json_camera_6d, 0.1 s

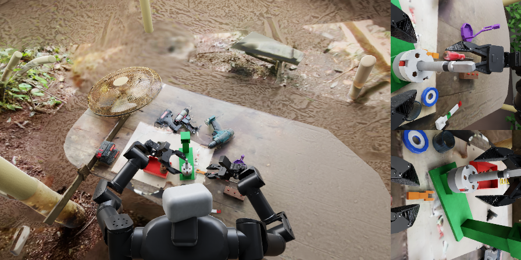R 69 249 1404, -72 11 68, 37 -77 51, 31. L -63 219 1377, 80 51 32, -30 80 -53, 80. Camera 1357, 2 -55 -83
{"right": {"position": [0.069, 0.249, 1.404], "rotation": [-0.582, -0.625, -0.521, 0.370, -0.774, 0.514], "gripper": 0.031}, "left": {"position": [-0.063, 0.219, 1.377], "rotation": [0.522, -0.327, -0.788, -0.296, 0.797, -0.527], "gripper": 0.080}}

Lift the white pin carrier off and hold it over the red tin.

{"right": {"position": [0.069, 0.249, 1.404], "rotation": [-0.581, -0.624, -0.522, 0.370, -0.774, 0.514], "gripper": 0.031}, "left": {"position": [-0.058, 0.222, 1.379], "rotation": [0.522, -0.328, -0.788, -0.297, 0.795, -0.528], "gripper": 0.080}}
